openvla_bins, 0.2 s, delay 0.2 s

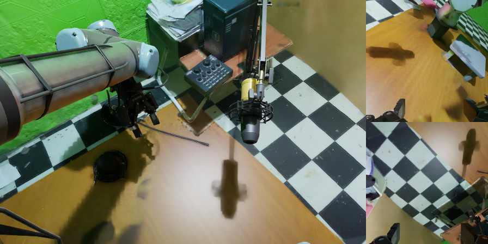R 428 -26 322, 10 3 99, -99 -12 10, 88. L -103 26 681, 38 90 21, -45 38 -81, 87. Camera 842, -3 -49 -87

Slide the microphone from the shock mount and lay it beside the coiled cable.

128 128 128 128 128 128 255 147 117 117 115 111 108 255
